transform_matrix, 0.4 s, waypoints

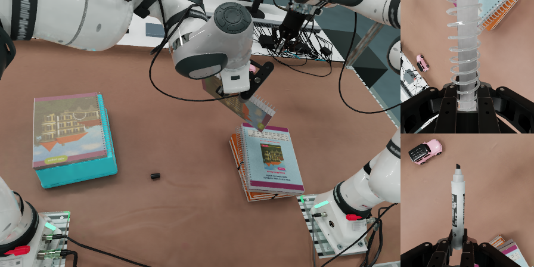R 607 -379 299, -7 6 -100, -65 -76 0, 16. L 317 -90 346, 38 -36 -85, -56 64 -52, 20. Camera -251 201 865, 58 -23 -78, -14 -97 18
right matrix: 0.753 -0.655 -0.069 0.607 -0.652 -0.756 0.058 -0.379 -0.090 0.002 -0.996 0.299; gripper: 0.016
left matrix: -0.733 -0.562 0.383 0.317 -0.679 0.642 -0.357 -0.090 -0.045 -0.521 -0.852 0.346; gripper: 0.020

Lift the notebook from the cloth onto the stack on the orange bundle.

right gripper: 0.000
left matrix: -0.957 -0.252 0.142 0.270 -0.286 0.755 -0.590 -0.186 0.041 -0.606 -0.794 0.338; gripper: 0.000
